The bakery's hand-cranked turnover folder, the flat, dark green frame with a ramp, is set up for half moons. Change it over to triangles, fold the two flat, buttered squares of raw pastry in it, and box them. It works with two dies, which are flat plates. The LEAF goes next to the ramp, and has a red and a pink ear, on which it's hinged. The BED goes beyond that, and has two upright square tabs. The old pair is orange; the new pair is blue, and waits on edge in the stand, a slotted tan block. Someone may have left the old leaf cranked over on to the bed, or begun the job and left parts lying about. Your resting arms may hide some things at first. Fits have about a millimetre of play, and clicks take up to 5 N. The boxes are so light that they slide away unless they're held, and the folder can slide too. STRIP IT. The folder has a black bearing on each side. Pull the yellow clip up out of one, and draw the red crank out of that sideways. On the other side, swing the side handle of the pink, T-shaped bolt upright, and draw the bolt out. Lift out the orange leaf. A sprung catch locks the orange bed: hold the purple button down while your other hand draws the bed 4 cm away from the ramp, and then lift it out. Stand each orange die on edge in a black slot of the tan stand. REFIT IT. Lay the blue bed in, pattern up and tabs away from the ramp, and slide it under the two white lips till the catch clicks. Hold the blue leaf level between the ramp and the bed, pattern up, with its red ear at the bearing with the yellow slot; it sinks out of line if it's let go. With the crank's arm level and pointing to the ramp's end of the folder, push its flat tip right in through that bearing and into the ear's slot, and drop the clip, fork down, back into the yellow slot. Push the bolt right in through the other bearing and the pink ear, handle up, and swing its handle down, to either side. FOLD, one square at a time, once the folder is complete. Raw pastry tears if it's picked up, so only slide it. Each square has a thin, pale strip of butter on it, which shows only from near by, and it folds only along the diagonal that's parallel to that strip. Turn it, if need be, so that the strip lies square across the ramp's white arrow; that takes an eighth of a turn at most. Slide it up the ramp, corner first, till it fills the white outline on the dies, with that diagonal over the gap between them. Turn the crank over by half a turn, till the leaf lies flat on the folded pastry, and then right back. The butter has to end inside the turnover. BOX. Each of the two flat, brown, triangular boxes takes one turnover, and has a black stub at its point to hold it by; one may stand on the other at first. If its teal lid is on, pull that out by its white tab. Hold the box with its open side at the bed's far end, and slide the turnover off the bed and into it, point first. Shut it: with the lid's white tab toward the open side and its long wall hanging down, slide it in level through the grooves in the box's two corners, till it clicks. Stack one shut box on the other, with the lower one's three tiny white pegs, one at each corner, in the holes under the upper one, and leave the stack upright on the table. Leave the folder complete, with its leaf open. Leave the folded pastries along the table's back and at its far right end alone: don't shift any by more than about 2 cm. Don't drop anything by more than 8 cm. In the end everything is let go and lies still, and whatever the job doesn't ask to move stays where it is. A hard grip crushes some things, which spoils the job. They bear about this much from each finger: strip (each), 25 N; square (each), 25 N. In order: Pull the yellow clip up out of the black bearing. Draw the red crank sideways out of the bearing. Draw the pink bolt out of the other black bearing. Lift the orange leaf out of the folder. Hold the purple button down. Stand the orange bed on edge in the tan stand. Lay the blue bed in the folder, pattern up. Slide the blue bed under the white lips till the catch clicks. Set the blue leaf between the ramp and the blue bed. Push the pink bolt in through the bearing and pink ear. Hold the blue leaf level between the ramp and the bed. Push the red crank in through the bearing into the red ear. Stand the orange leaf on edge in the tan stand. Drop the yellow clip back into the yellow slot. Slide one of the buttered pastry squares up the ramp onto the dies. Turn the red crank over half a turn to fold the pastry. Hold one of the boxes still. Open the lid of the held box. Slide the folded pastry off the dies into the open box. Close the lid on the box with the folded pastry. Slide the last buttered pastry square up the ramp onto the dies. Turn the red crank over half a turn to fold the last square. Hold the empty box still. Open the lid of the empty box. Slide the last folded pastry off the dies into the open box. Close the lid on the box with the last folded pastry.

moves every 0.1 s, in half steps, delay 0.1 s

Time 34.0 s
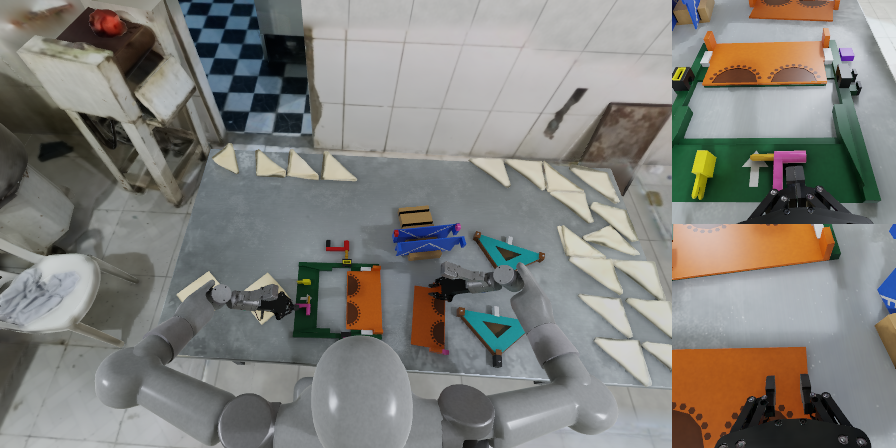C561 R581793347432572511514498599023e638720264 L473794332587549502503499400000e392712276

R387506399496490500505 L633484439501504508500e503506508
R385506399496490500500 L637486435500504506500e512514523
R386504401498490502500 L639486433498506504500
R403502414498490502500 L637494431498506506500
R420502428496492500500 L637496433501506508500
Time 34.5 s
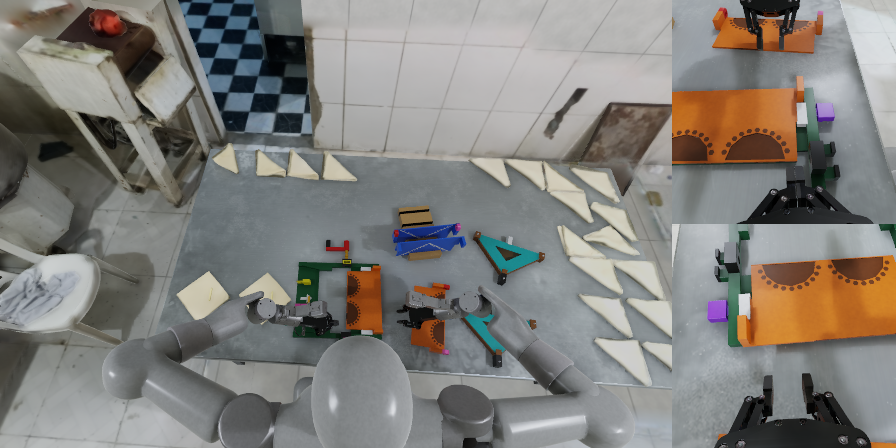C561 R552793324430571505506499600027e639716257 L506791318583555501502500400000e395713281

R448502454 L614508441499506508500
R468502471498496502500 L592518450498506506500e553540560
R489504487 L558520469e537536535
R496504494 L536510477
L513506491
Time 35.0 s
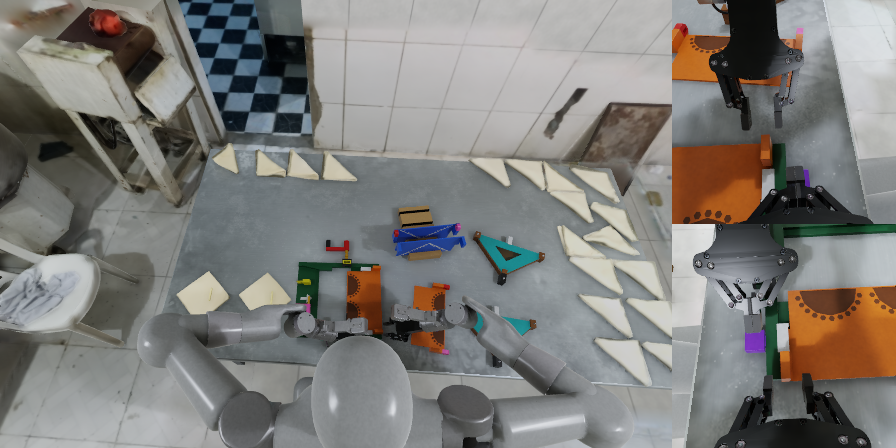C561 R543793315430571502503501600027e639717258 L529793308581559498499499400000e406719295

L504502496
hold
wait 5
L498510500500502502500
L498520498
L496526498500502502500
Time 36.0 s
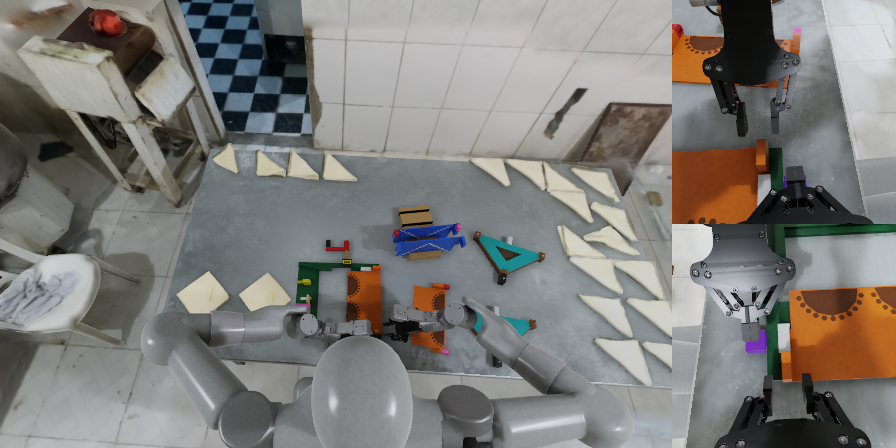C561 R543794315430571501503501600027e639717258 L530795307580560498498499400000e407720296

L498526498
L498524500
L500524498
L500526500500500502500
L500520500
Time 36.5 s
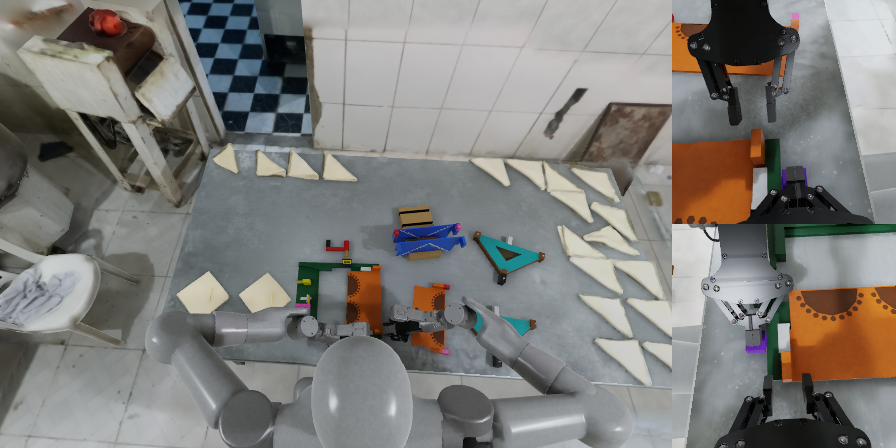C561 R543794315430571501503501600027e639717258 L530800307580561498497499400000e408723297

L498514500
L496512500
L496512500
L496512500
L494512500
